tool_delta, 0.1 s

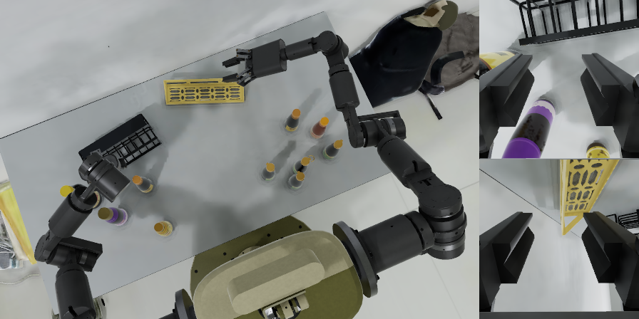R -33 1404 542, -83 56 -5, 3 -4 -100, 39. L -378 1338 210, -16 98 10, 90 11 43, 38. Camera 1503, 0 98 18, 100 0 0

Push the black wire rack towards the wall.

R500500500500500500501 L499499503504501503502
